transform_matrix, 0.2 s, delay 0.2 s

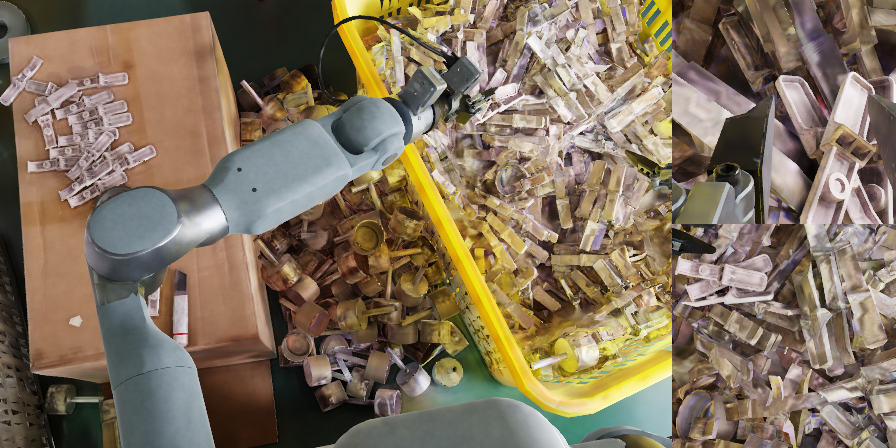R 421 -448 192, 75 32 -57, 40 -92 2, 101. L 598 -276 66, 40 -76 -51, -88 -47 0, 35. Camera 108 60 1105, 27 -5 -96, -18 -98 0
right matrix: 0.521 0.398 0.755 0.421 0.243 -0.917 0.316 -0.448 0.818 0.019 -0.575 0.192; gripper: 0.101
left matrix: 0.240 -0.884 0.401 0.598 -0.447 -0.467 -0.763 -0.276 0.862 0.004 -0.507 0.066; gripper: 0.035

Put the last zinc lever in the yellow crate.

left matrix: 0.237 -0.883 0.405 0.588 -0.444 -0.469 -0.764 -0.253 0.864 0.001 -0.503 0.120; gripper: 0.067
